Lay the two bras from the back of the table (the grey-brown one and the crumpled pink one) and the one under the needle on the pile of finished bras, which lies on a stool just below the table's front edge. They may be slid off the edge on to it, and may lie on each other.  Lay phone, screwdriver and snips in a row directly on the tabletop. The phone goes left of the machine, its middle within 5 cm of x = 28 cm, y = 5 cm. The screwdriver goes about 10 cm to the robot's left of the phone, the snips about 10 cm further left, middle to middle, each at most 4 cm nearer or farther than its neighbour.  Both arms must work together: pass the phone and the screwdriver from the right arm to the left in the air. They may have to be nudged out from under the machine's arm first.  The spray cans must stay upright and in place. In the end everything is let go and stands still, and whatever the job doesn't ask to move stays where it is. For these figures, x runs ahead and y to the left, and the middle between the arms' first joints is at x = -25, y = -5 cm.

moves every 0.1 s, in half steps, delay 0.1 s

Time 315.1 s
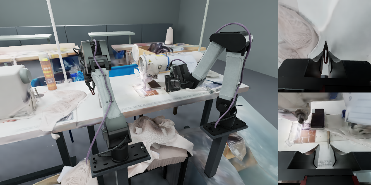C527 R543605476475535590596500526036 L421604470483592534591502541017

R522506510 L498546471484512486490
R513506501 L505536478485510488490
R508506497 L510530486488508489490
R510506496 L512520493492508491490
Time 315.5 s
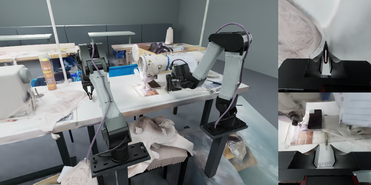C527 R545605478476535591597501525036 L418611466487595527593502538017

R512508497 L512516493494506490490
R512506497 L510514494495504492490
R511506498 L511518495496504490490
R506502501 L512518493496504490490
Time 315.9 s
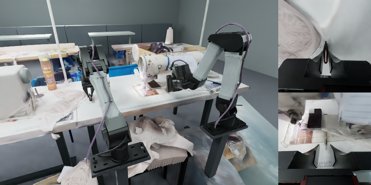C527 R546606478476535591597500526036 L419613465488596524593502536017

L511518495496504490490
L510522494495504492490
L510520494496504490490
L511512495497504492490
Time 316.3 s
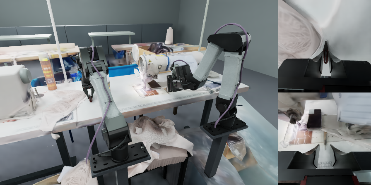C527 R546606478476533591597500526036 L419615465489597523593502536017

L510506496497504492490
L510504496497502492490
L510504496499502494490
L511504495499502494490
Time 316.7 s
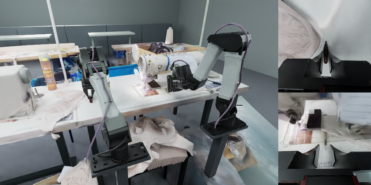C527 R546606478476533591597500526036 L419616465489597522593502536017

L508504495499502494490
L508504495499502494490
L508504495
L507504496
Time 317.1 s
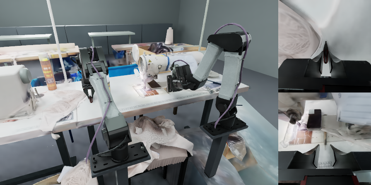C527 R546606478476533591597500526036 L419616465491597523593501536017

L507504496
L507504496
L502504496
L501504497
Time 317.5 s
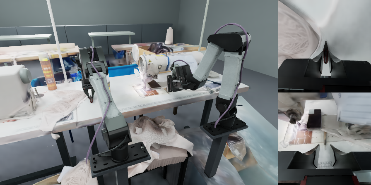C527 R546606478476533591597500526036 L420616465492597523594499535017

L501504497
L501504497
L501504497
L501504497
L501504497
L502504499
L501504497
L502504499
L501504497
L501504497
hold
L501504497500500500520
L501504497500500500520
L502504499500500500518
hold
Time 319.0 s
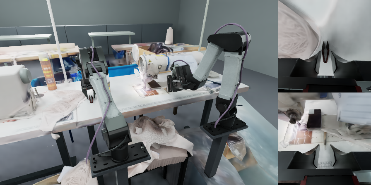C527 R546606478476534591597500526036 L420616464493597523594499535035

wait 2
L497502499
hold
L497502499
L497502499
L497502499
L496492500
L496480500505500504500
R499504503 L498460504509500506500
R499506506 L498438508514500508500
R497512514 L512424530524494511500
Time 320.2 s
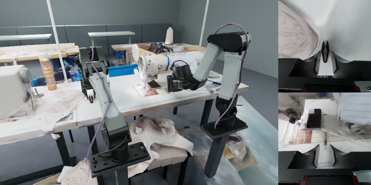C527 R546607478476534591597499526036 L421616464493597522594498535036

R494512520 L522408554533490515500
R489504524505500504500 L521402567537490517500
R481490531511498507500 L534396585539486521500
R474478538515498509500 L543394591540482522500
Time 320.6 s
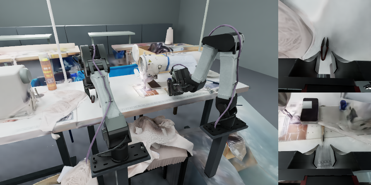C527 R548614478479540589597497525036 L426615465494597523593497536036

R475482539514498510500 L548394588539478521500
R478486533511496507500 L557398580536476520500
R481492526510496505500 L559400572532472518500
R482498521508496505500 L560400566532472518500
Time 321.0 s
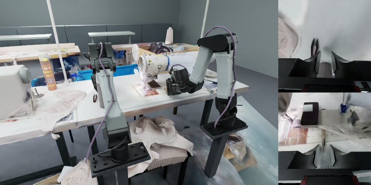C527 R547614481478537590597499524036 L436612471490596526592499540036

R485500517506496501500 L564398557528470515500
R489502512 L566392548527470514500
R491506508 L566388541526470512500
R491506508 L566390518521470508500
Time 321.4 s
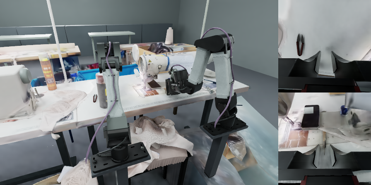C527 R546614483477534591597500524036 L451610476484595527587501549036

R493506507 L564390500515472505500
R493506504 L562386490514472503500
R493506504 L555380487515474502500
R493506504 L547382485517476504500
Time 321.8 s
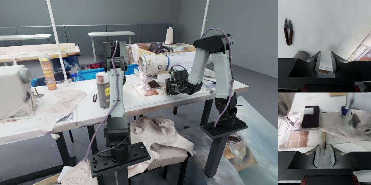C527 R545614484477533592597500524036 L463606474483596520582503557036

R493506504 L538388488517480504500
R494506501 L526396493519482504500
R497506499 L522404498519486504500
R499506498 L515410502520488506500
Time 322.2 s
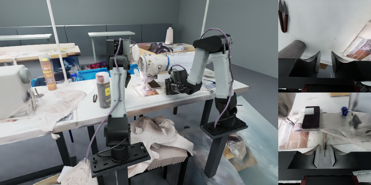C527 R545614484477533592597500525036 L471601470483597516578504562036

R499506498 L514414503520490506500
R499506498 L510416505520490506500
R501506497 L510416505520490506500
R501506497 L510416505520492506500
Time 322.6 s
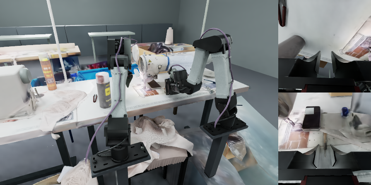C527 R545614484476533591597500525036 L473600467483598513576504564036

R501506497 L511414507522492505500
R501506497 L507414512523494507500
R501506497 L502414515525494506500
R501506497 L499418517525494506500
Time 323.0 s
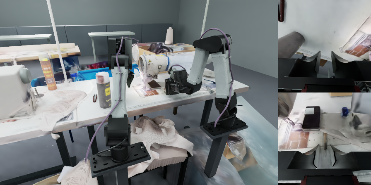C527 R545614484476533591597500525036 L475599466484598511575505566036

R501506497 L498418520526496507500
R501506497 L498418520526496507500
R501506497 L497418521526496507500
R501506497 L498424520525496506500
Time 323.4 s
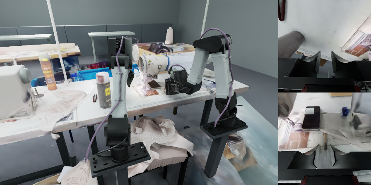C527 R545614484476533591597500525036 L475597466483598513575505567036

R501506497 L497444514519498504500
R501506497 L497474507509498504500
R501506497 L499500506
R501506497 L500514504
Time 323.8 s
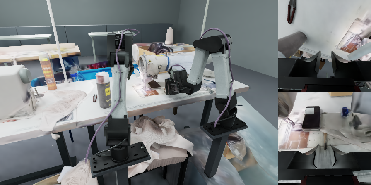C527 R545614484476533591597500525036 L475587467480595522573500568036

R501506497 L500514504
R501506497 L500514504
R501506497 L500514504
R501506497 L502514503
R501506497 L501514502
R501506497 L501512502
R501506497 L501512502
R501506497 L501512502
R501506497 L501506502
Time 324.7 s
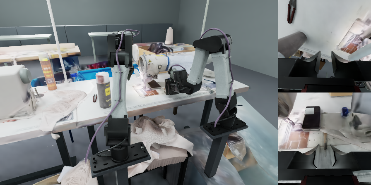C527 R545614484476533591597499525036 L475588467480596521573501568036

R501506497
R501506497
R501506497
R501506497
R501506497
R501504497497500499464
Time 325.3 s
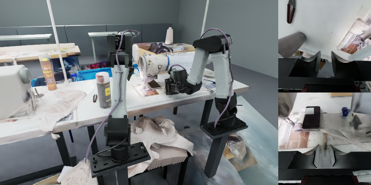C527 R545614484476533591597499525036 L475589468480596521573501568036

R501502497497500499464
R503502498499502498482
R505502497497502499494
R505504497497502499494
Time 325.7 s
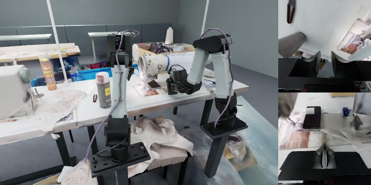C527 R544614484475533591596500526007 L475589468480596521573501568036

R505502497497502499494
R505502497
R505502497
R504504495
R503502498
R503500498
R503502498
R503500498
hold
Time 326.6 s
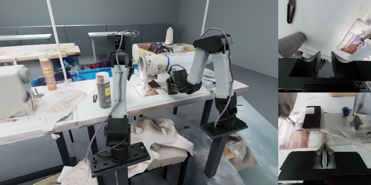C527 R544614484475533591596499526007 L475589468480596521573501568036

hold
hold
hold
R501494497
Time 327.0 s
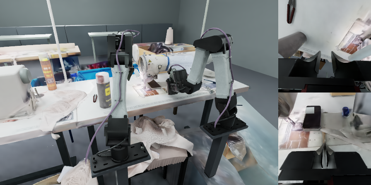C527 R544614484476534591597499526007 L475589468480596521573501568036

R501488494
R501474490
R500460486
R477450474505494504494
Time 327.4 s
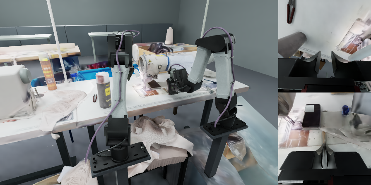C527 R545614483476537590597498526007 L475589468480596521573501568036

R454442468509488506494
R429440462513484509494
R422440462513484509494
R433444471514490510494
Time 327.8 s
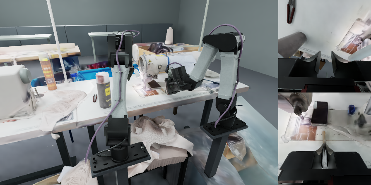C527 R539611475469541586594497535007 L475589468480596521573501568036

R430440475515490512494
R423430480517490515494
R423424487518492517494
R412418491520492521494
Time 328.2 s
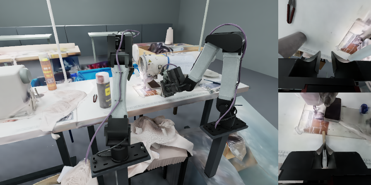C527 R531611466462544581590495544007 L475589468480596521573501568036

R407418495518492522494
R410422495517492520494
R405428498514490519494
R401438501513490518494
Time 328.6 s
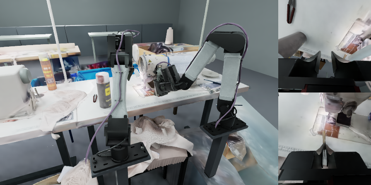C527 R519606462454542579585496552007 L475589468480596521573501568036

R406446505513492518494
R402454505512490516494
R398456507510490515494
R399454509510490515494
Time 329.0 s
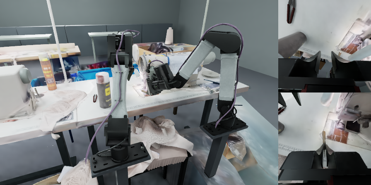C527 R508604460449541576582496558007 L475589468480596521573501568036

R401452508511488517494
R412458506510488515494
R418462504510488515494
R425462505510488515494
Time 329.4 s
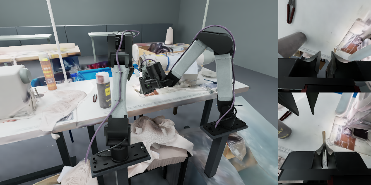C527 R498603461446540574580497560007 L475589468480596521573501568036

R430460501510490515494
R438460503510490515494
R440460502510490515494
R443460503510490515494
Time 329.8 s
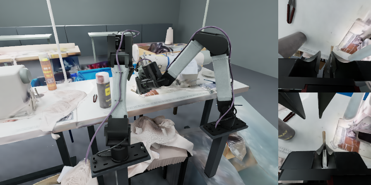C527 R493603461444541572578497562007 L475589468480596521573501568036

R443460503510490515494
R442460501511490517494
R443460503512490516494
R447460502512492516494
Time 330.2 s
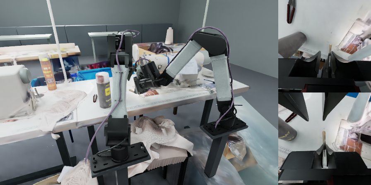C527 R490603460443542571577497564007 L475589468480596521573501568036

R453458504512494516494
R455458504512494516494
R458458505512494516494
R459458507511494517494
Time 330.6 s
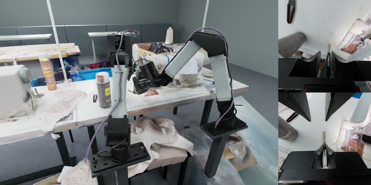C527 R489603460442542570576497565007 L475589468480596521573501568036

R459458507511494517494
R464460506511496517494
R472466504510496515494
R477470505508498514494
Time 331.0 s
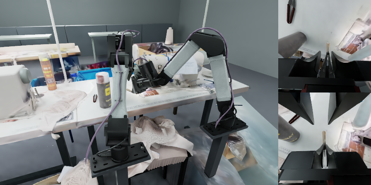C527 R486602460441540570575497566007 L475589468480596521573501568036

R483472506506500513494
R488476507505500511494
R493484504503500508494
R497492502
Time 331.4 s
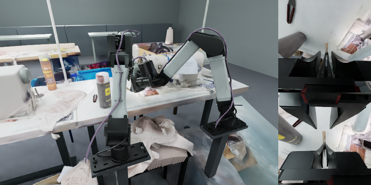C527 R484599461438535570575499566007 L475589468480596521573501568036

hold
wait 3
L500508500498500497500
L502516499495500496500
L502532496493500493500
